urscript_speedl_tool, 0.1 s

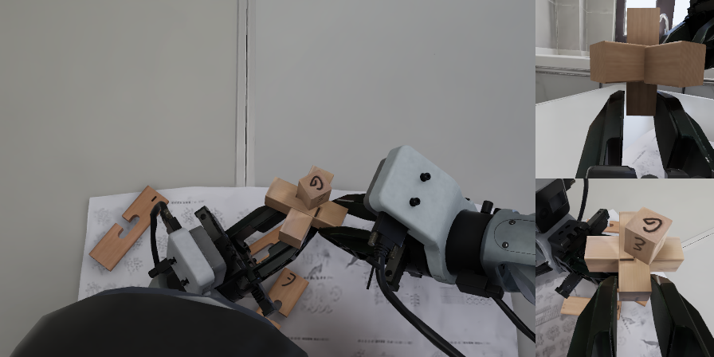R 57 589 182, -79 52 33, 43 9 90, 19. L 32 617 195, 82 -31 49, 50 -4 -86, 19. Camera 737, 0 94 35, 100 0 0

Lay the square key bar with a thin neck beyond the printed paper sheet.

speedl(in_tool([0.012, 0.004, 0.002, -0.08, -0.08, 0.09]), a=5) # right
rq_move(255) # right
speedl(in_tool([0.000, -0.008, 0.006, 0.26, 0.02, -0.07]), a=5) # left
rq_move(255) # left
